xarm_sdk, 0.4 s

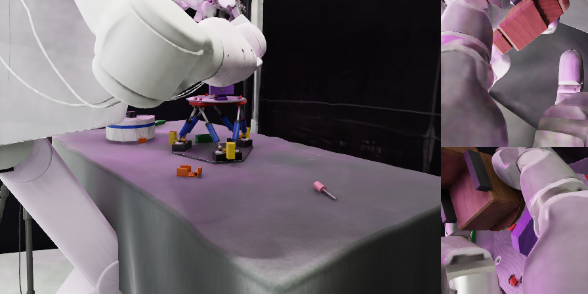R 383 -94 281, 82 51 24, 53 -85 -2, 30, tips -50 -78 196, -49 -117 196, -27 -78 95, -8 -80 90, 11 -87 79. L 407 -58 319, -33 -29 -90, 72 -69 -4, 49, tips -55 65 196, -54 126 196, -30 81 94, -8 84 90, 10 90 79. Camera -225 -891 267, 58 78 -22, 80 -60 0
right.set_servo_cartesian([383.1, -94.1, 280.8, -4.3, -76.3, -143.6])
right.set_gripper_position(264)
right.move_thumb(-50.2, -78.4, 195.8)
right.move_index(-48.8, -117.4, 196.0)
right.move_middle(-26.8, -78.5, 95.3)
right.move_ring(-7.6, -80.4, 89.6)
right.move_little(11.1, -87.3, 79.4)
left.set_servo_cartesian([407.3, -58.1, 319.4, -177.4, 26.0, 47.6])
left.set_gripper_position(442)
left.move_thumb(-55.3, 65.4, 195.7)
left.move_index(-54.2, 126.1, 196.1)
left.move_middle(-29.5, 81.1, 93.9)
left.move_ring(-7.7, 83.8, 90.0)
left.move_little(9.9, 89.6, 79.0)

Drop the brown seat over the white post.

right.set_servo_cartesian([383.1, -94.1, 280.7, -4.2, -76.3, -143.8])
right.set_gripper_position(0)
right.move_thumb(-50.5, -77.7, 196.0)
right.move_index(-48.9, -117.5, 196.0)
left.set_servo_cartesian([384.4, -81.0, 350.4, -185.7, 17.7, 31.7])
left.set_gripper_position(469)
left.move_thumb(-55.2, 65.6, 195.7)
left.move_index(-53.9, 125.4, 196.0)
left.move_middle(-29.6, 81.2, 93.8)
